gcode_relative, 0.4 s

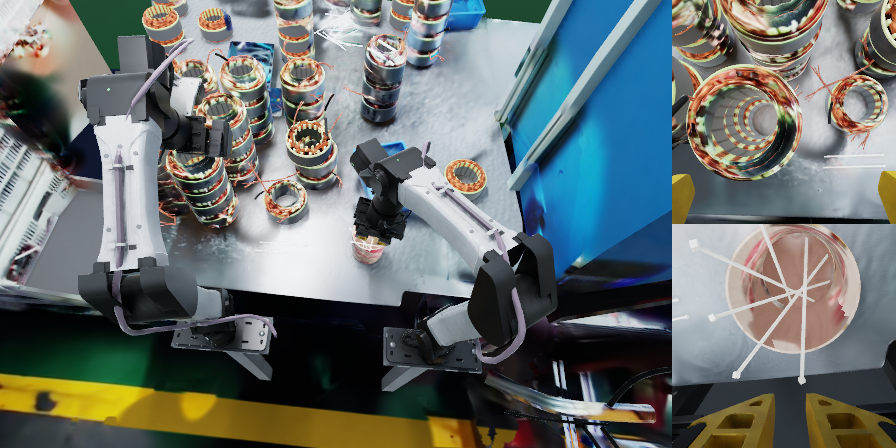R 195 -77 151, -1 12 -99, -19 -97 -11, 14. L 278 273 318, 47 1 -88, 1 -100 -1, 94. Camera -177 -14 878, 48 2 -88, 8 -100 2

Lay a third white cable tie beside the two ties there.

T1 G91 G1 X-0.6 Y-0.2 Z-1.8 A-0.3 B0.3 C0.1 S14.0
